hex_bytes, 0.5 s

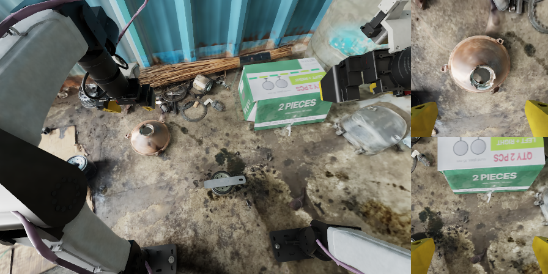R 275 243 222, -5 90 43, 99 0 11, 94. L -217 372 287, 0 100 8, 100 0 5, 83. Camera 549, -3 89 45, 100 3 0

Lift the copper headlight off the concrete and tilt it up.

80080080080080080000082C8248C87F279E80E21A
